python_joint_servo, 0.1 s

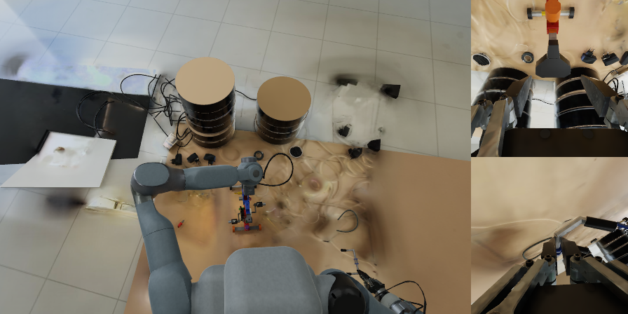R joints -122 37 26 57 -99 -24 54, 43 -541 104, 70 30 -65, 0 91 42, 9. L joints -28 -72 82 -96 28 0 67, 515 -8 330, 41 2 -91, -2 100 1, 66. Camera 66 52 1517, 40 -2 -92, -5 -100 0
right.servo_j([-2.133, 0.651, 0.446, 0.997, -1.725, -0.424, 0.940])
right.gripper.move(0.009)
left.servo_j([-0.490, -1.253, 1.433, -1.675, 0.491, -0.005, 1.176])
left.gripper.move(0.066)

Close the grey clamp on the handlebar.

right.servo_j([-2.237, 0.565, 0.538, 1.120, -1.771, -0.367, 0.937])
right.gripper.move(0.000)
left.servo_j([-0.513, -1.135, 1.435, -1.851, 0.550, 0.022, 1.115])
left.gripper.move(0.025)
